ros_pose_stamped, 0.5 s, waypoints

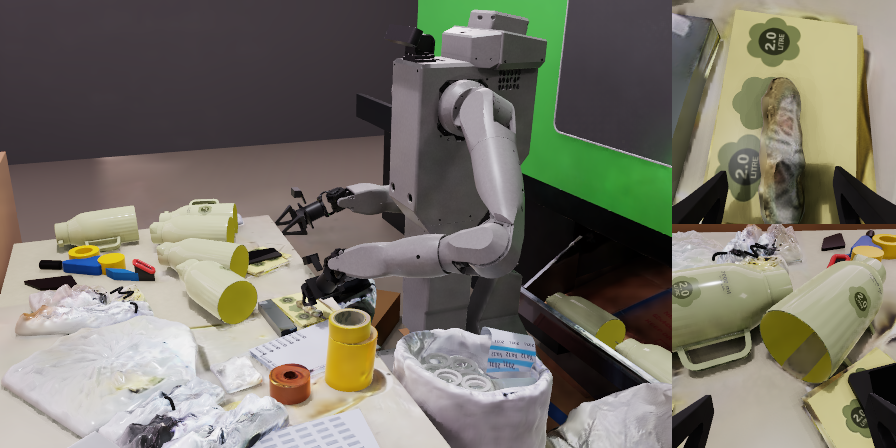R 444 -252 180, 93 -1 -36, -2 -100 -2, 89. L 440 64 63, 19 -61 -77, -95 -30 0, 63. Camera 970 1699 925, -32 -88 -34, -94 34 0
right_pose: {position: {x: 0.4441, y: -0.2521, z: 0.1800}, orientation: {x: -0.823, y: 0.015, z: -0.567, w: 0.002}}
right_gripper: {position: 0.0891}
left_pose: {position: {x: 0.4401, y: 0.0639, z: 0.0635}, orientation: {x: 0.760, y: -0.554, z: 0.273, w: 0.202}}
left_gripper: {position: 0.0630}

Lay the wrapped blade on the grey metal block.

right_pose: {position: {x: 0.4433, y: -0.2533, z: 0.1778}, orientation: {x: -0.823, y: 0.015, z: -0.567, w: 0.002}}
left_pose: {position: {x: 0.4473, y: 0.0488, z: 0.0327}, orientation: {x: 0.759, y: -0.554, z: 0.276, w: 0.202}}
left_gripper: {position: 0.0633}
